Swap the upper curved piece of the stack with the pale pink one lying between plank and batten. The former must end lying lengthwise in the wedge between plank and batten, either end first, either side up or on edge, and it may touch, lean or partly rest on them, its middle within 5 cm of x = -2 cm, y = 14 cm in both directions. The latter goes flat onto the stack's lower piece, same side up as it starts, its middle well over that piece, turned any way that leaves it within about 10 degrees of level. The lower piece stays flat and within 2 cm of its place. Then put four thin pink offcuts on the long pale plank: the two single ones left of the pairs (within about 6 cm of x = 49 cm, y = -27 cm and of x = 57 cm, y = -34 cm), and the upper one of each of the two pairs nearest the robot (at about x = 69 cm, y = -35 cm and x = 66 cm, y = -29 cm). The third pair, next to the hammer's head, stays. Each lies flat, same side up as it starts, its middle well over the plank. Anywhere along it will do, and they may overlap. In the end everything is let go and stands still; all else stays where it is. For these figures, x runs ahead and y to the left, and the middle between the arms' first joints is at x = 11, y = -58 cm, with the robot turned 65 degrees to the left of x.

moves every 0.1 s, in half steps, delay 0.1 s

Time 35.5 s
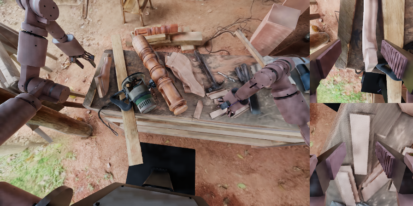C567 R583681309498600501459498591044e625617263 L401639363499600507600501506061e389592306

R502536500
R502526498
R500516498
R500508500
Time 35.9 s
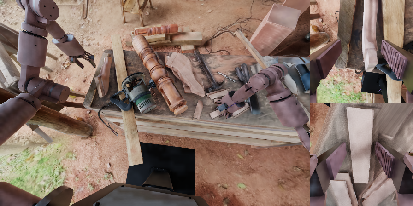C567 R584687309498600501460498591044e625619261 L401639363499600507600501506061e389592306

R500502500500500500479
R500500500500500500479
R500500498500500500485
R502498498500498500493
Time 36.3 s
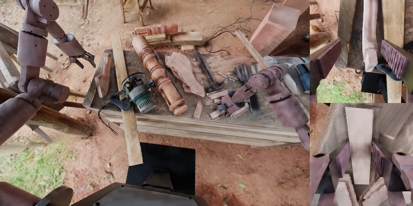C567 R584686308498600501460499592031e625619261 L401639363499600507600501506061e389592306

R503502492498500498493
R501500496500500498493
R498496500497500508490
R500492500492500517490
